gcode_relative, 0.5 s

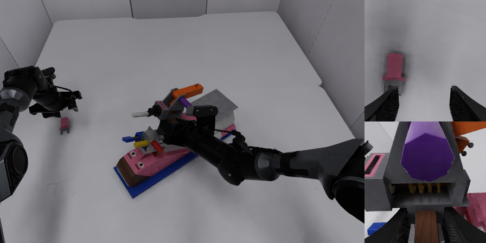R 426 36 178, 75 62 -22, 47 -74 -48, 30. L 570 357 94, 38 -3 -92, 24 -96 14, 49. Camera 7 37 688, 63 -5 -77, -8 -100 0

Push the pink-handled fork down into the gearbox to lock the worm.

T1 G91 G1 X0.0 Y0.0 Z0.0 A0.0 B0.0 C0.0 S0.0
T2 G91 G1 X7.2 Y15.6 Z-23.2 A3.4 B0.8 C-1.6 S50.4
